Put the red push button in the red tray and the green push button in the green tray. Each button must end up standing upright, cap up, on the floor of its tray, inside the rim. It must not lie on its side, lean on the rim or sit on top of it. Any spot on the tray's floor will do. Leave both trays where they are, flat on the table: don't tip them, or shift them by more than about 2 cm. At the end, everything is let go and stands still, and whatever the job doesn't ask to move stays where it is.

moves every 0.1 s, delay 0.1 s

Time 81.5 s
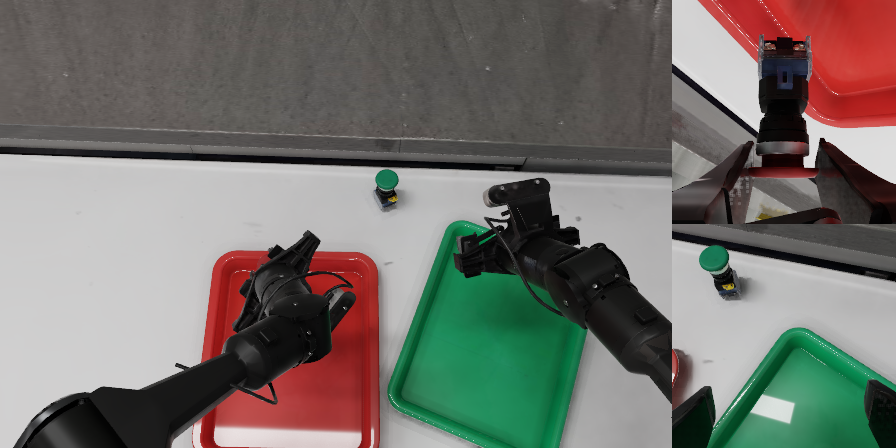C563 R547689338481577560597505524084 L471700333473571565435536434037

R476488529499499498500 L488496496501509519490
R484485520 L488496497501506516490
R483484519500499498494 L488496497501506516490
R481484522500499498494 L488497497501507518490
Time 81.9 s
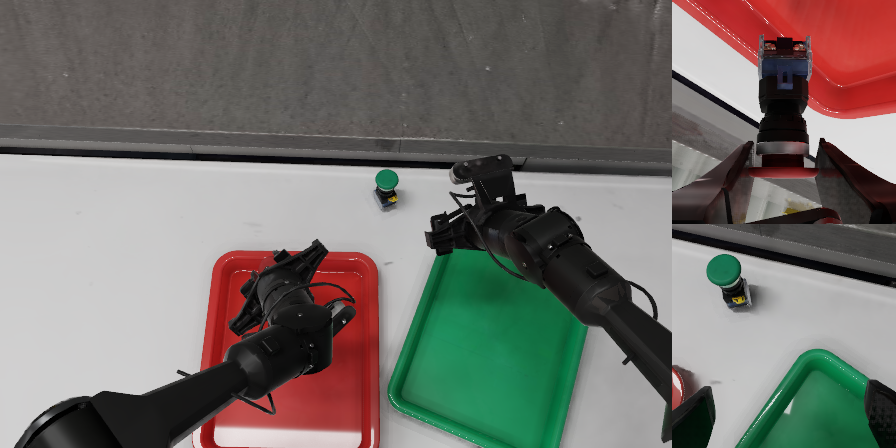C563 R539693347482581556597505525082 L472700332474569568425530441037

R476485526500499498500 L488497496502509520490
R484482518 L487496497502506517490
R483482516501500499500 L487497497502506517490
R480482519501500498500 L488496498503507518490
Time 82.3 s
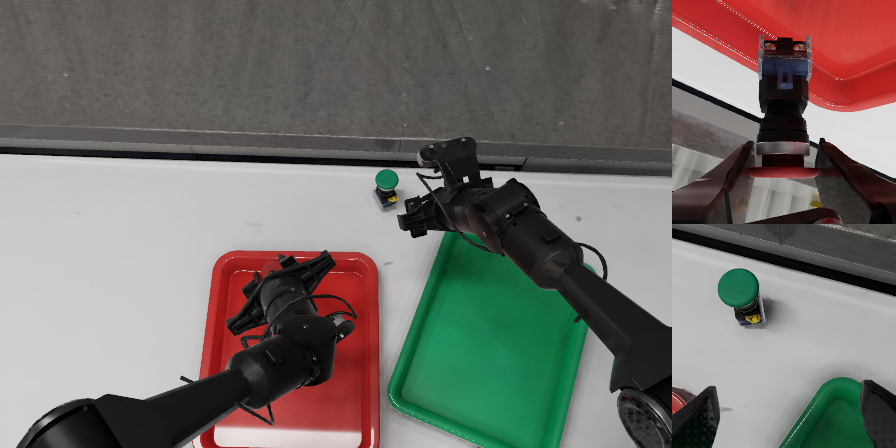C563 R531698355483584551596503527078 L473700331475566571416522450037

R475482523 L489497497503509519490
R483478515502500499500 L488496498503506517490
R483477514502501499495 L487504499503505516490
R483476514503501499495 L488510499503504515490
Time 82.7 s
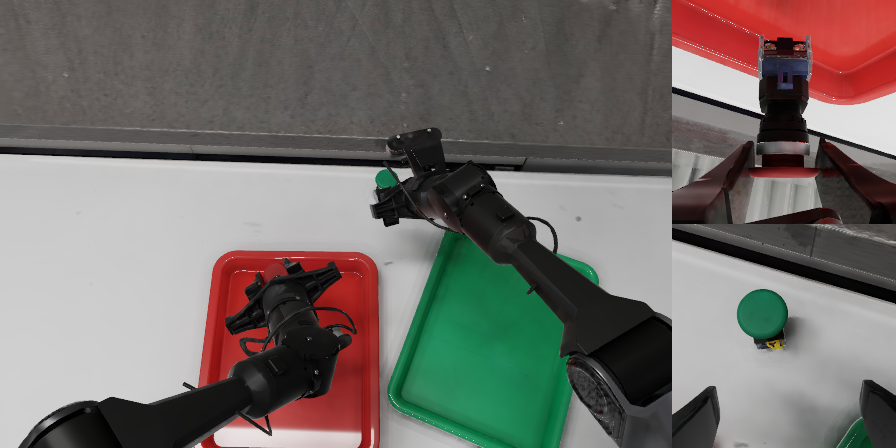C563 R523704362484587548596502528077 L474701330477564573410514459037

R481475514503501499500 L488514499503504515490
R484473512503501499500 L489515499503503513490
R492467508504501499500 L489510500503502511490
R500460504505501500500 L488510501503500510490
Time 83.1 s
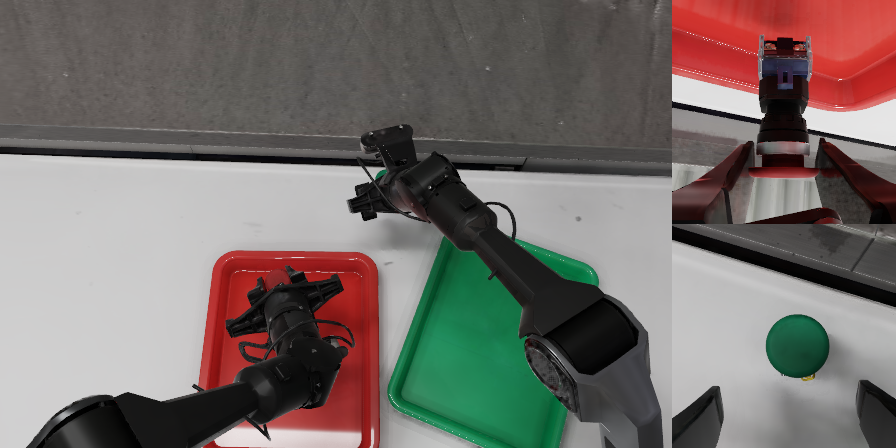C563 R515711367486588545596501528074 L474705329477562575407508465037

R504455501506501501500 L488511501503499509490
R506453500506501501500 L487512501504498509490
R506453500506501501500 L486510501504498508490
R506453500506501501500 L486507501504498508490
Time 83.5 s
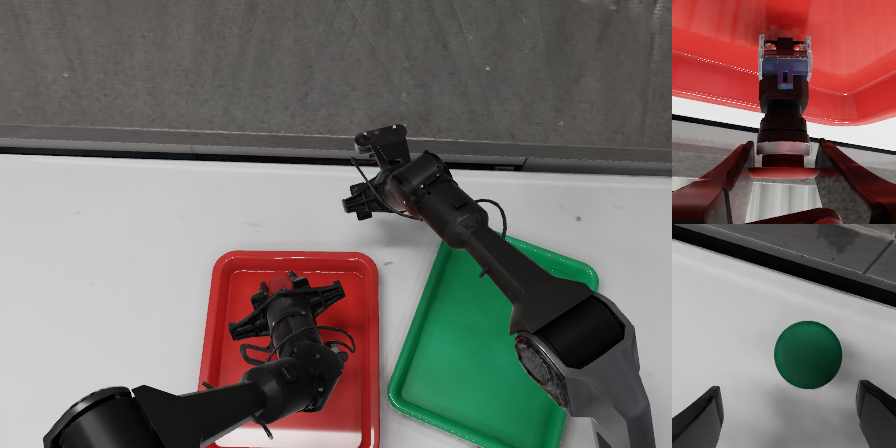C563 R514712368487589544596500528074 L474710329478562575406508466037

R506454500506501501500 L486506501504498508490
R505457500506501502500 L485506501504497509490
R503462500506501503500 L485506501504497509490
R502473500504500502500 L485505501504497509490
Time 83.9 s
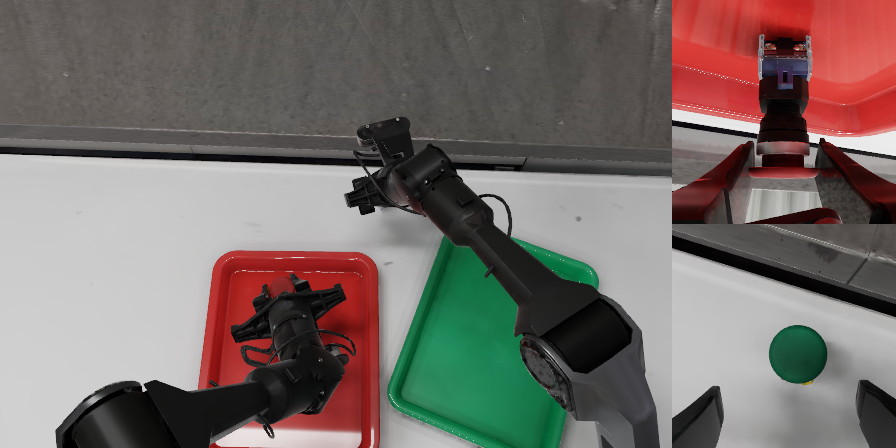C563 R515705368488588546596499527074 L475712330478562575406508466037

R501486500 L484504500503497509490
R500497500 L484504499502497509490
L484504499502497509490
L484504499502497509490
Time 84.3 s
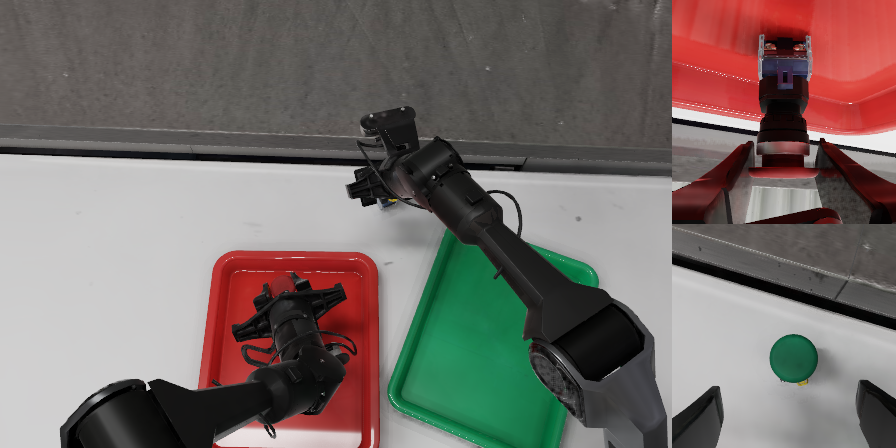C563 R516700368487586548596500527074 L475712330478561576406508467037

L484504499502497509490
L485504498502497507490
L486504498501497506490
L488503498500498504490
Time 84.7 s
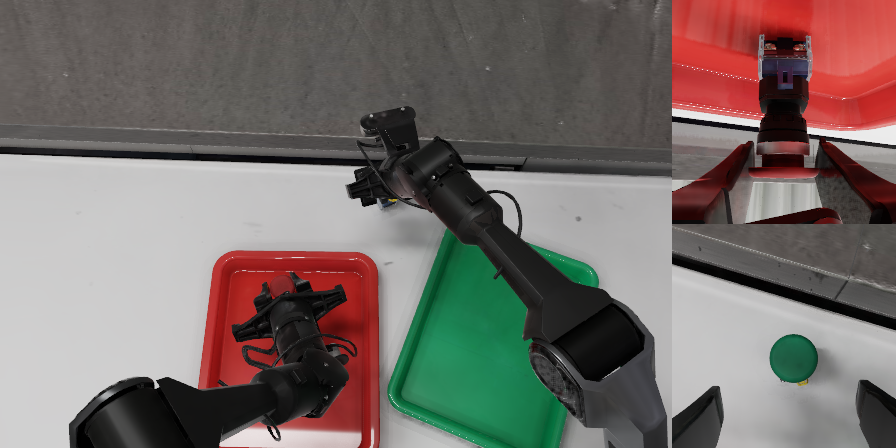C563 R516700368487586548596500527074 L474712330476558578406506467037

L489503497499498504490
L490504497499498504490
L490503497499498504490
L491503498499499503490
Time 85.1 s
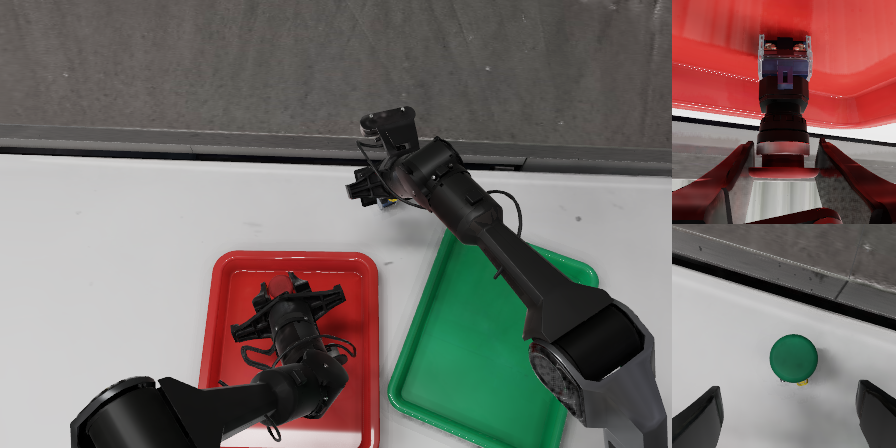C563 R516700368487586548596500527074 L474712330475558578406505466037

L492503498
L494503498
L494503498
L494503498
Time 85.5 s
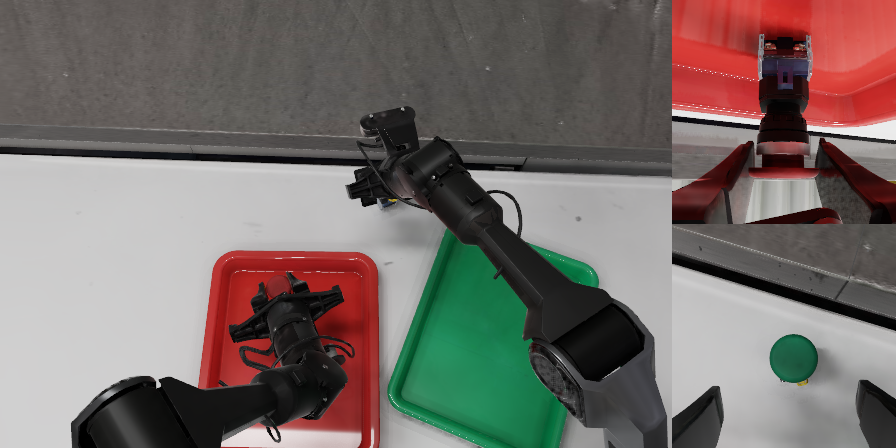C563 R516700368487586549596500527074 L473712330475557578406504467037

L495503498
L495503498
L495503498
L495503498
L495503498
L495503498
L495503498
L495503498
L495503498
L496503498
R500511507 L496503498499499501527
R500522515 L496503498499499501527
R499528520500501500492 L498499497500499500528
R498528521501501501492 L505488501502500498512
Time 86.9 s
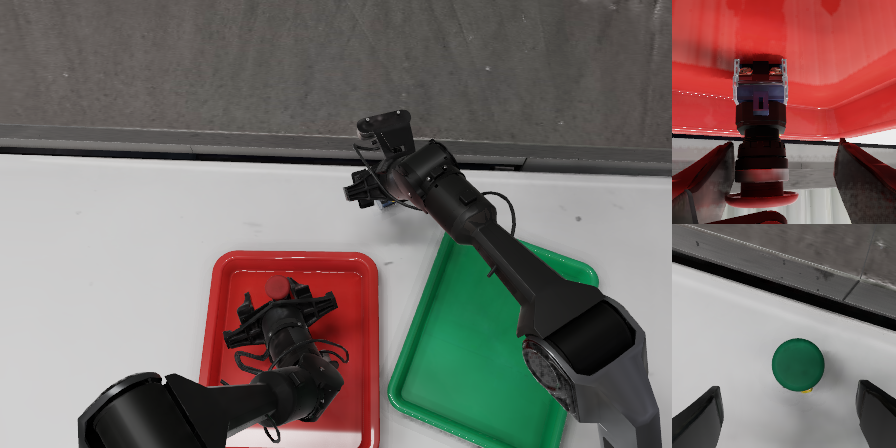C563 R515705370487587548596499528073 L470716328472559575406500465064

R500519518501501501490 L509477496503501498506
R500510515502501501493 L512469491503501498500
R501503511 L512466490504501498500
R502498509502501502495 L511467491504500499500
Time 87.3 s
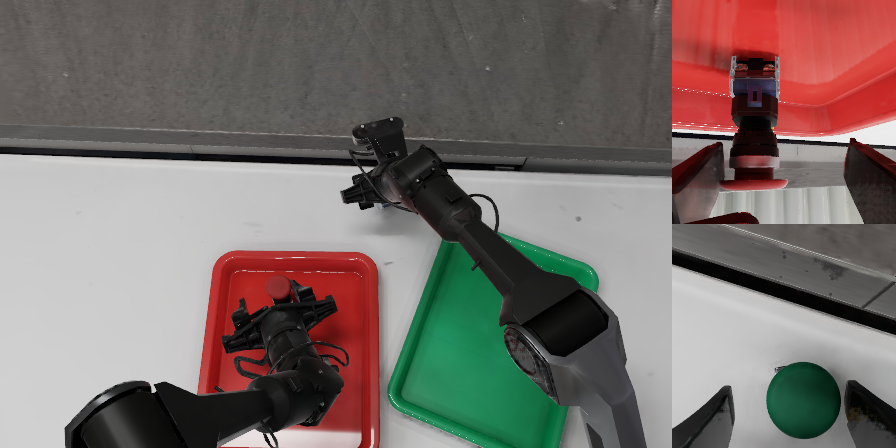C563 R514714374487587547596499528061 L470713326471560574407499465072

R503496507501501501495 L511470494505500498500
R503495506 L511473497505501498500
R503494505 L511475498505501498500
R504495503 L510477499504501498500
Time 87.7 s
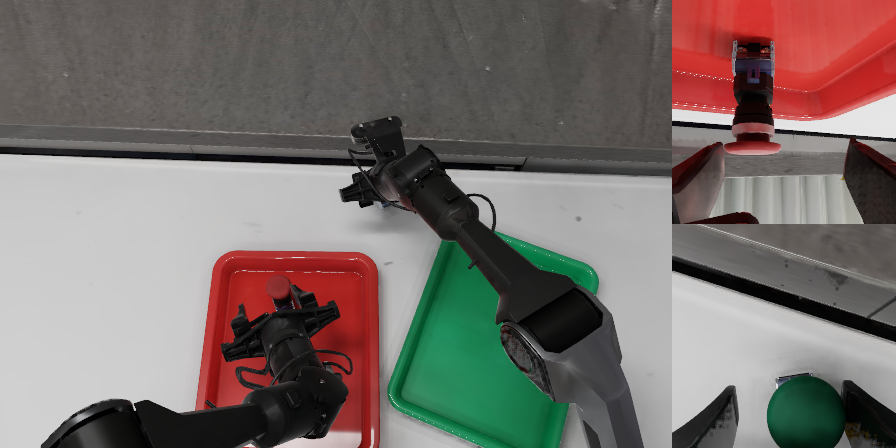C563 R513715375486587548596499529057 L471708322470560574407499464072

R504495503 L511477500504501498500
R505495503 L511478500504501498500
R504497502 L511478500504502498500
R503498501 L510480501504502498500
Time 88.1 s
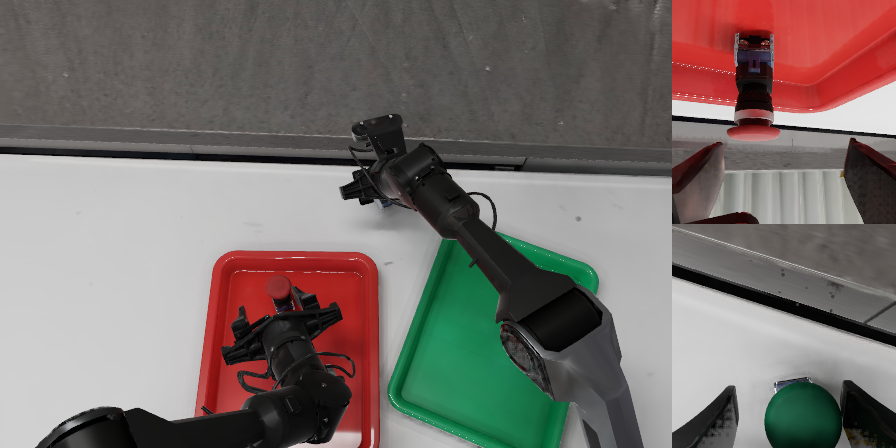C563 R513714376486586549596499528057 L472705320470560574407499463072

L509483503504502498500
L509485505505502498500
L509485505505502498500
L509485505505502497500
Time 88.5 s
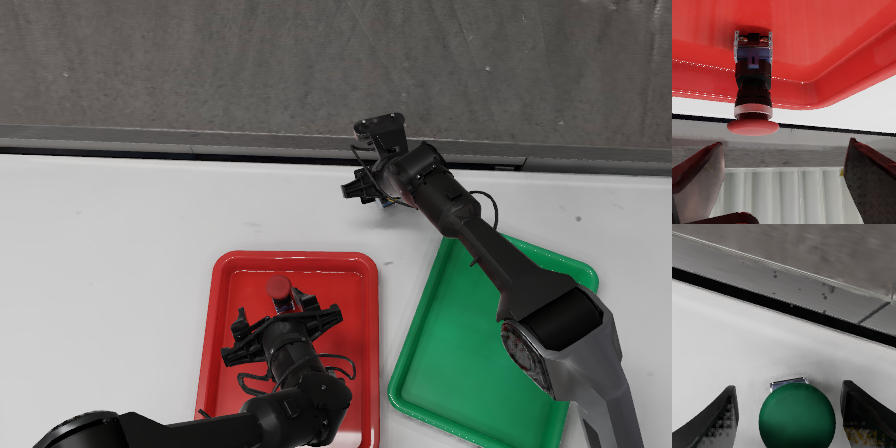C563 R514714376487586549596500528057 L472704319470560574407498463072

L509486505505502497500
L508488505504501498500
L506492504503501499500
L503495502
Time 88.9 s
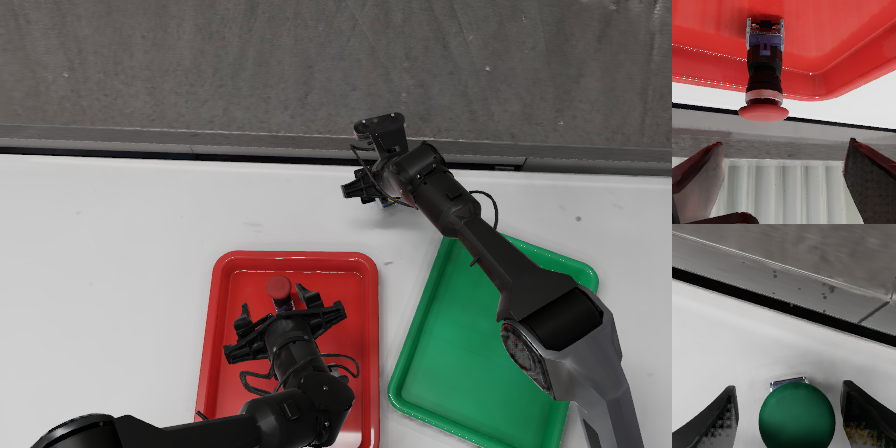C563 R514714376487586548596500527057 L474701320471558576407501464072

L501498501
hold
hold
hold
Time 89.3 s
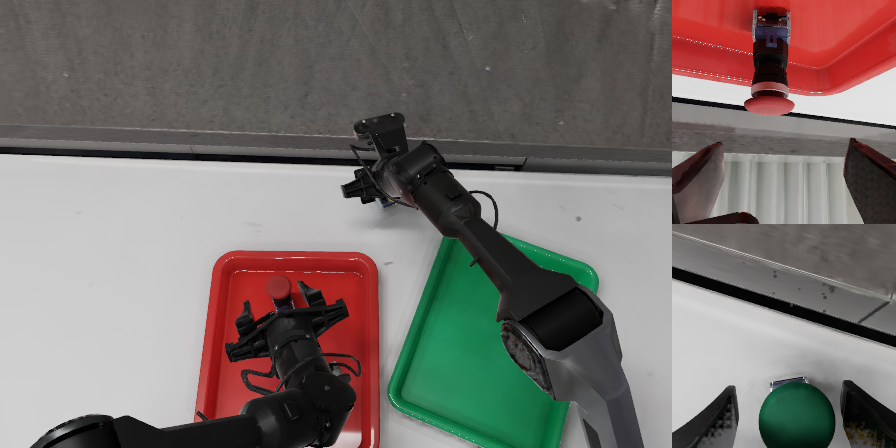C563 R514714376487586548596500527057 L474701321472558577406502465072

R500500500500500500469
R500500500500500500469
R500500500500500500481
R500500500500500500489
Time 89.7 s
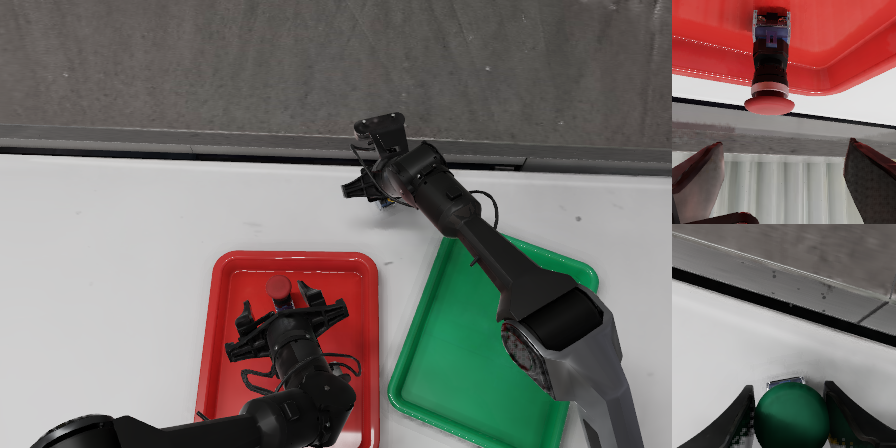C563 R514714376487586548596500527037 L474701321472558577406502465072

R500500500500500500489
R500500500500500500489
R503475497
R505451494
R505455495
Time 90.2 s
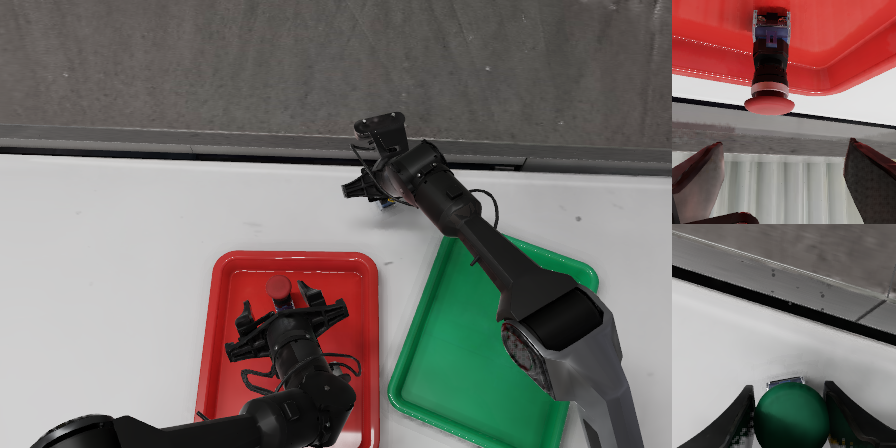C563 R514712376487587547596499527037 L474701321472558577406502465072

R503466498
R501485499
R501496499
R500498499
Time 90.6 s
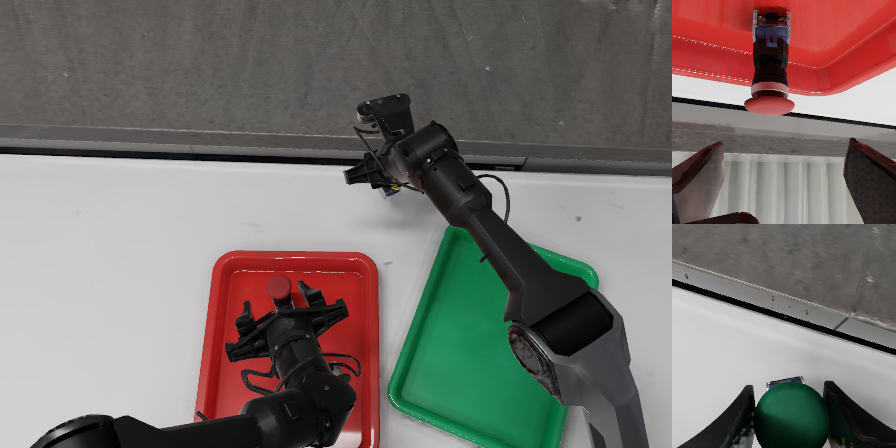C563 R515702375487587548596499527037 L474701321472558577406502465072

R500497500
R500497500
R500498500
R500498500
R500498500
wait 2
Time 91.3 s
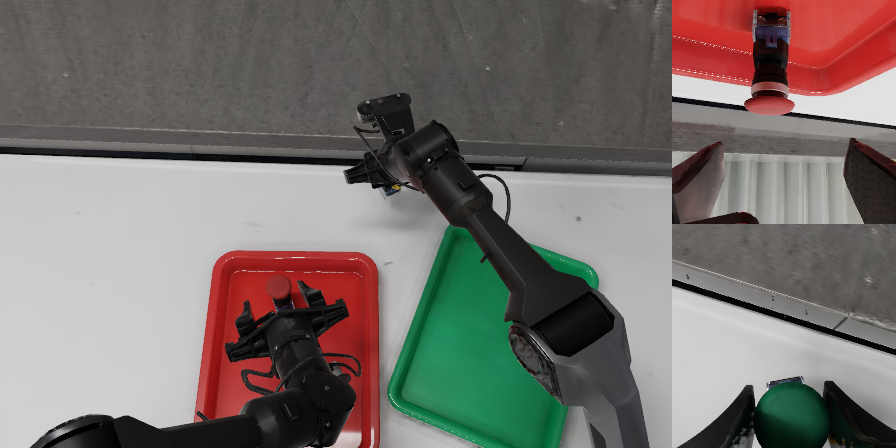C563 R515702375487587548596500527037 L474701321472558577406502465072

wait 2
R508498492
R516495484500499500490
R523493477501498501490
R527493474502498501490
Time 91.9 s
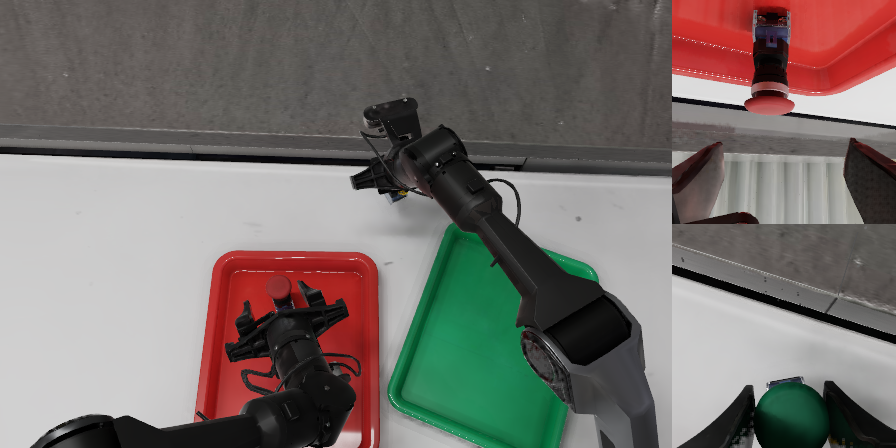C563 R518701371487587547596499528037 L474701321472558577406502465072

R529494473502498501490
R529498472501498501490
R528501472
R528503471500498501490
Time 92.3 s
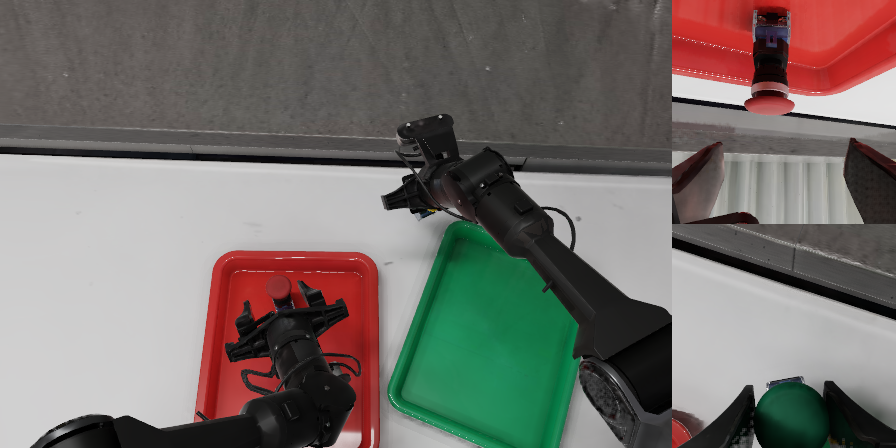C563 R529696361485586548595500530037 L474701321472558577406502465072

R518506481
R518508482
R521511479499498500490
R526513473
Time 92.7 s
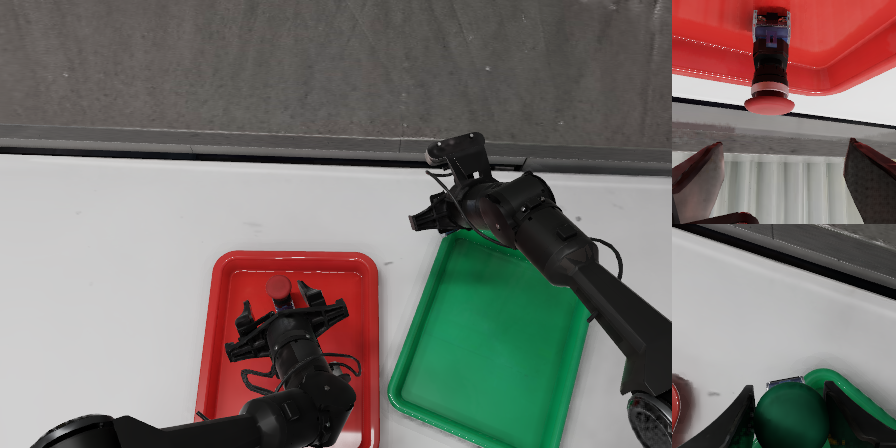C563 R537694352484586549595500531037 L474701321472558577406502465072

R518513481
R518516482
R520519480
R525523474
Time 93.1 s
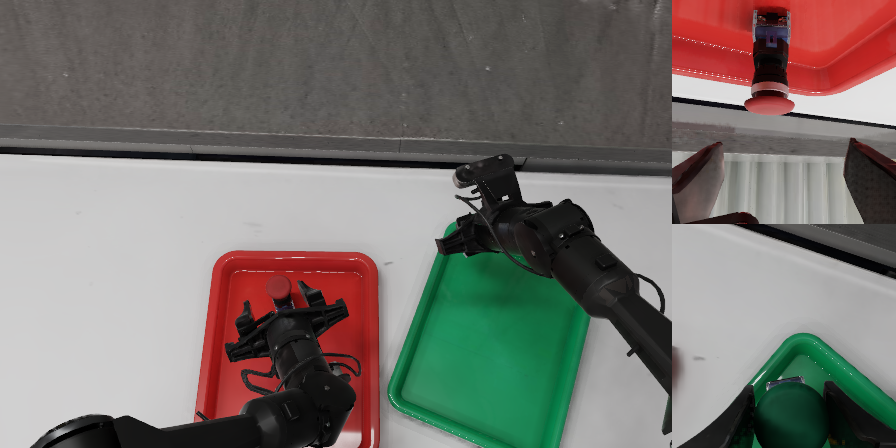C563 R544694344483585550595500533037 L474701321472558577406502465072

R517521482
R513529487
R510535490498502500490
R510540490497503500490
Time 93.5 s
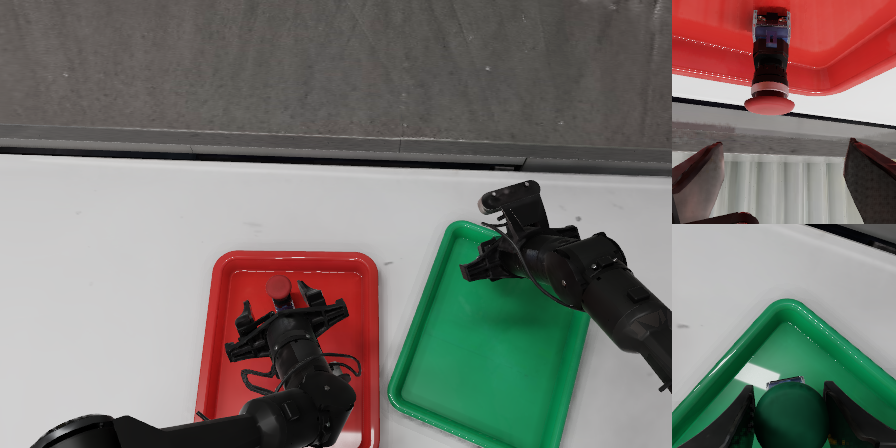C563 R551698337483585550595499533037 L474701321472558577406502465072

R509537491497503501490
R506529495497502500490
R503527499498502500490
R500527500497501500490
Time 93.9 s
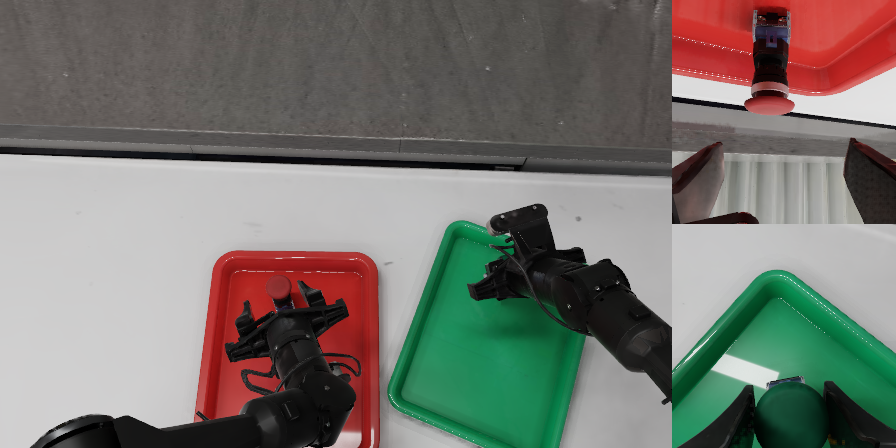C563 R554704333484585551595499531037 L474701321472558577406502465072

R499528501497502500490
R500529500496501500490
R500530500495502500490
R499531500495501500490
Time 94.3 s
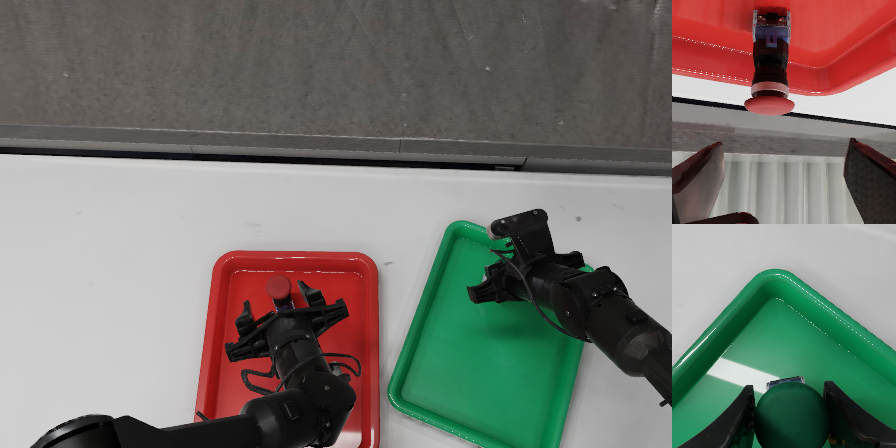C563 R554706333484583553595499530037 L474701321472558577406502465072

R499531500495501500490
R499529500495501500490
R500526499495501500490
R500523499495501499490
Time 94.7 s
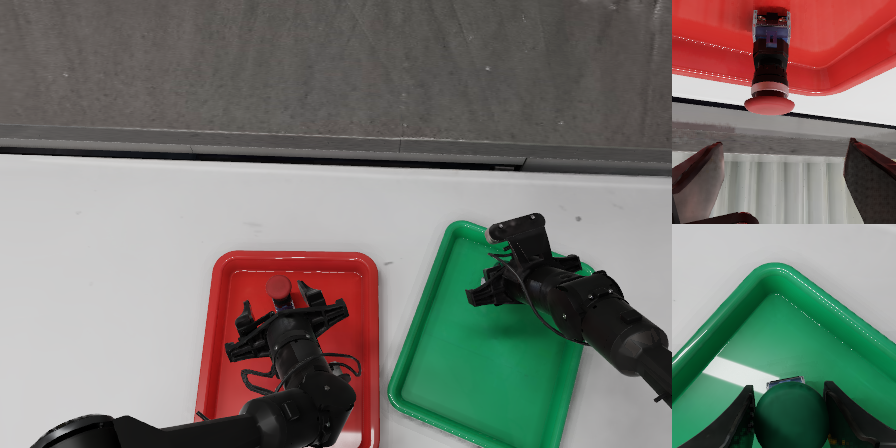C563 R554709333484583553595500530037 L474701321472558577406502465072

R500522499495501499490
R499522499495501500490
R499522499495501500490
R499518499496501500490
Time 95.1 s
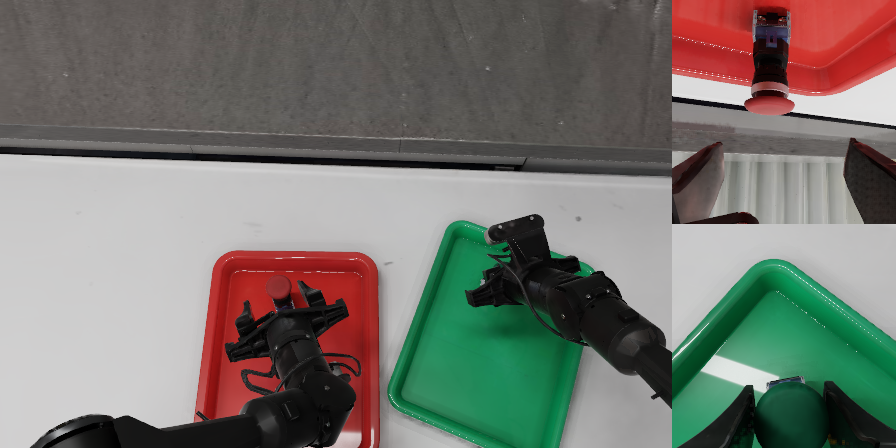C563 R554711333484584552595500530037 L474701321472558577406502465072

R500512499497501499490
R500505500
R500504499
R500504499
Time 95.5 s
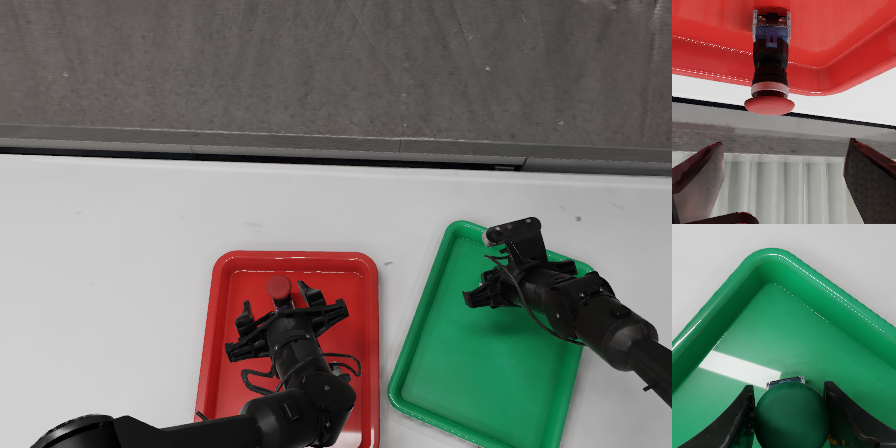C563 R554713333484585551596501528037 L474701321472558577406502465072

R499504498
R500504498
R500503498
R500503498
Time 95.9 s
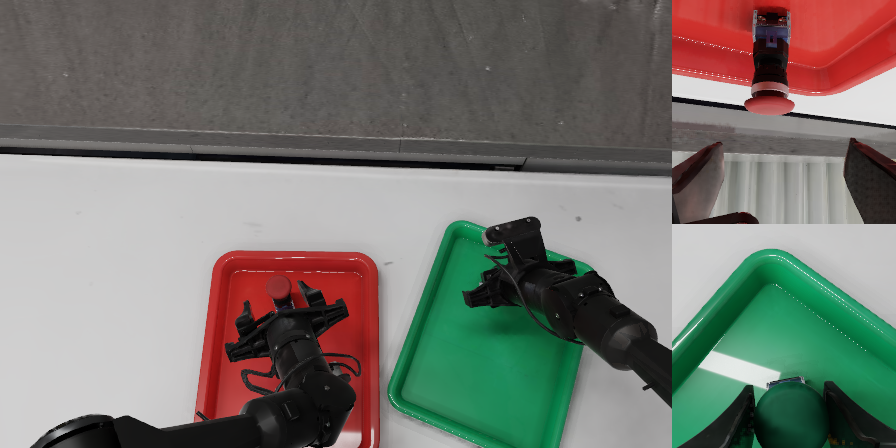C563 R554713334485585551596500528037 L474701321472558577406502465072

R501503498
R501503498
R501503498
R500503498
R500503497499500500527
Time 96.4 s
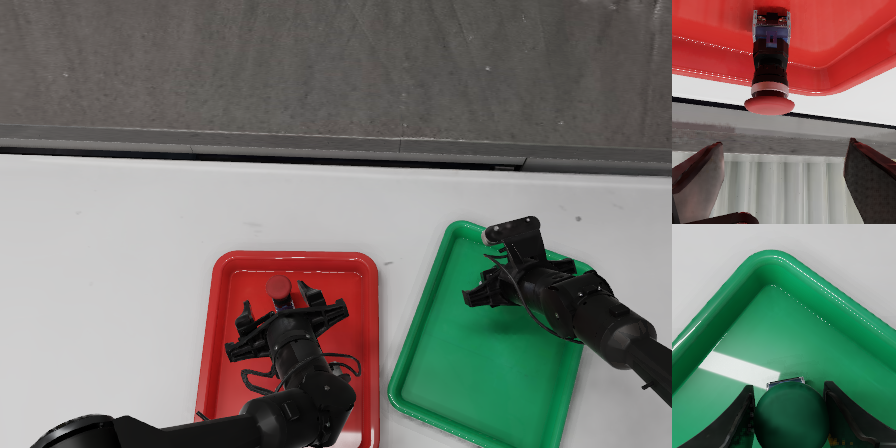C563 R554713334485585551596500529037 L474701321472558577406502465072

R500503497499500500527
R501501498499500500519
R500495500
R500494501
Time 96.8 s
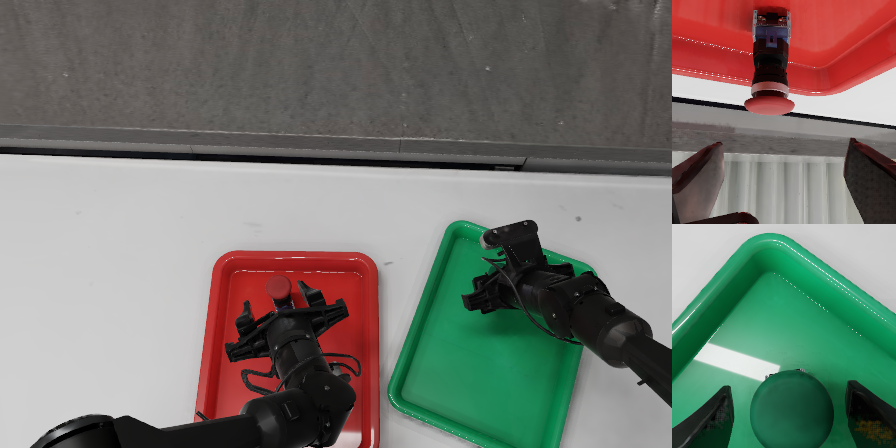C563 R555716333485586548596500529062 L474701321472558577406502465072

R499493501
R499494502
R501473495501500501510
R503453489501500501510
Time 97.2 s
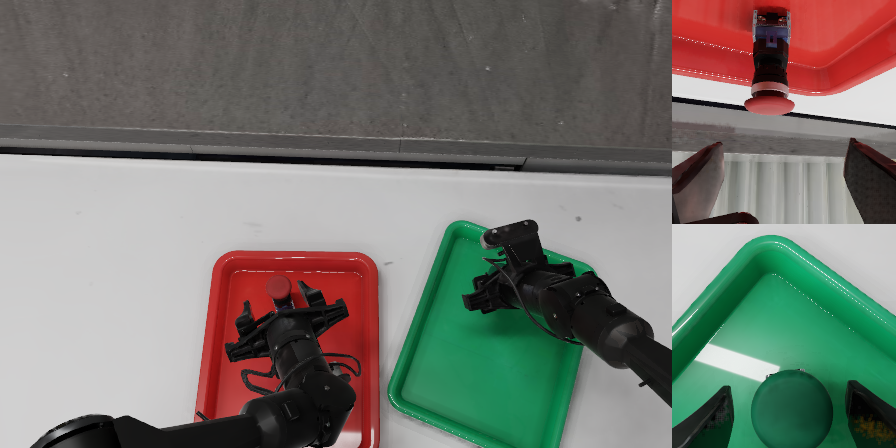C563 R555715332485586548596500529064 L474701321472558577406502465072

R505436486501500501506
R505431486
R503454490
R502478495
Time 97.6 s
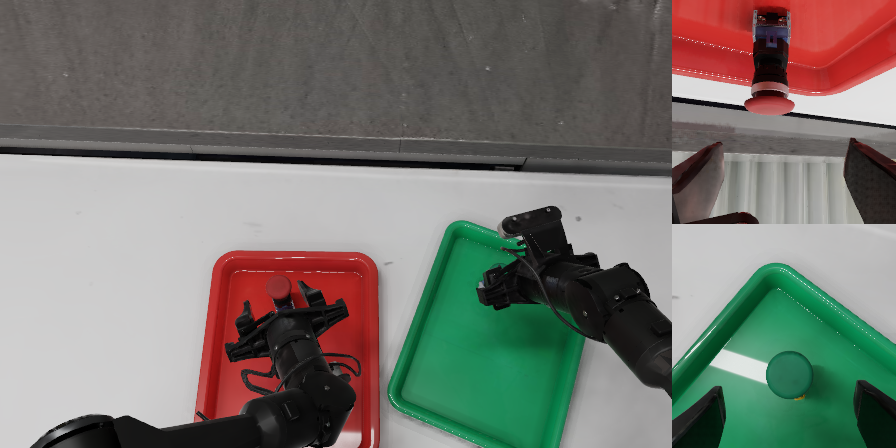C563 R556696328484585550596501529072 L474701321472558577406502465072

R500496499
hold
R499499502
R499499502
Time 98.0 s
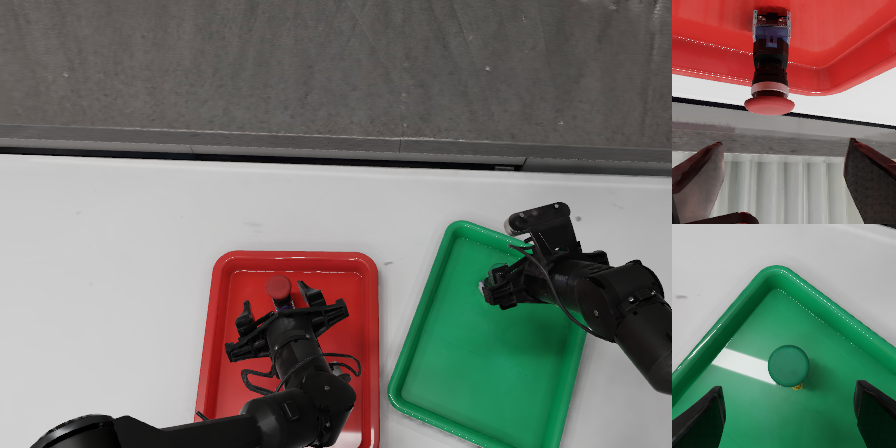C563 R556693327484586549596501529072 L474701321472558577406502465072

R499499502
R499499502
hold
hold
hold
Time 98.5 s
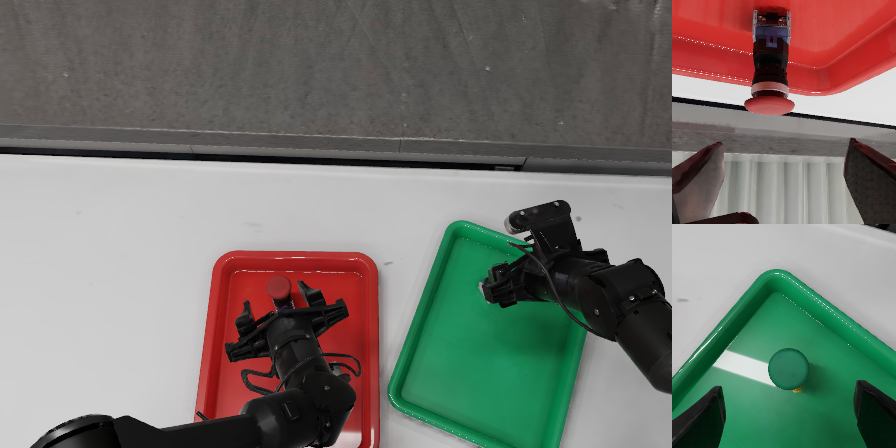C563 R556692327484585550596501529072 L474701321472558577406502465072

hold
hold
hold
hold
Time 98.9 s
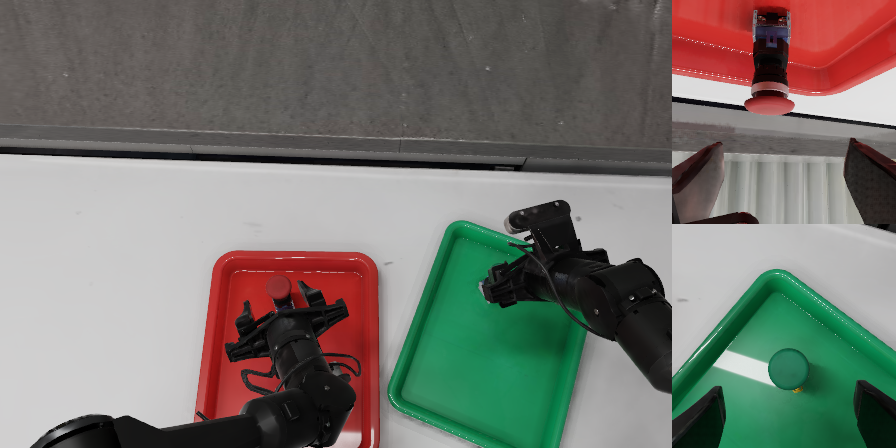C563 R556692327484585550596501529072 L474701321472558577406502465072

hold
hold
hold
hold
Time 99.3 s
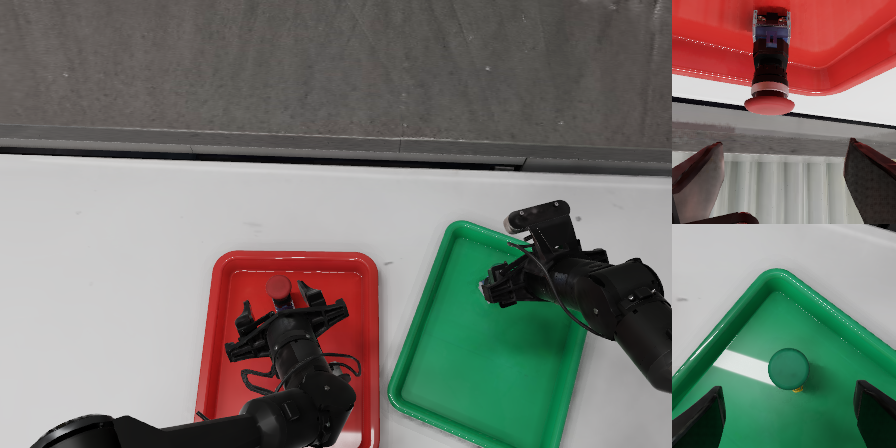C563 R556693327484586549596501529072 L474701321472558577406502465072

hold
hold
hold
hold
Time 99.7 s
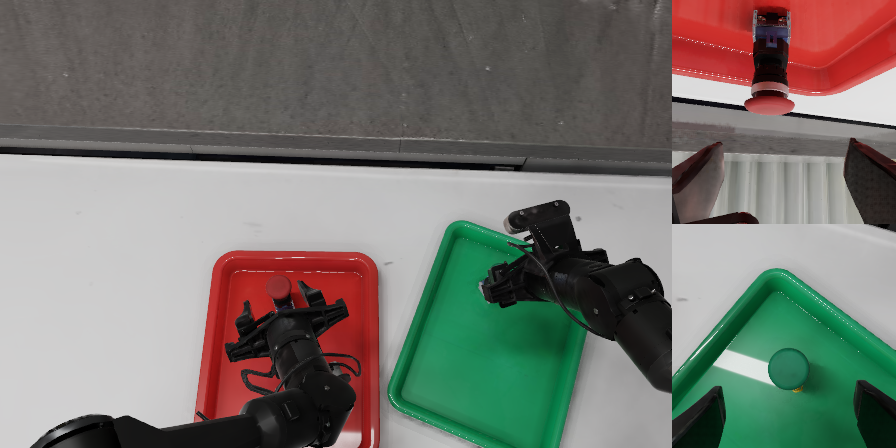C563 R556693327484586549596501529072 L474701321472558577406502465072

done
